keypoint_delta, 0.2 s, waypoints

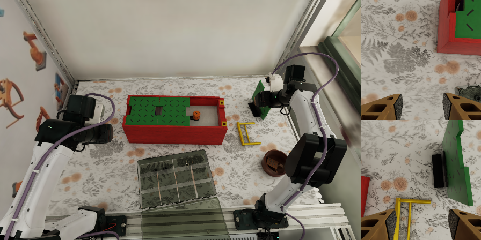R 366 700 552, -13 85 51, 99 8 10, 50. L -271 640 357, -2 87 48, 100 0 5, 40. Camera 879, 1 84 54, 100 -1 0

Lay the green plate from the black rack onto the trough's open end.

R534496490505490518496482525 L500500500505500500496500500
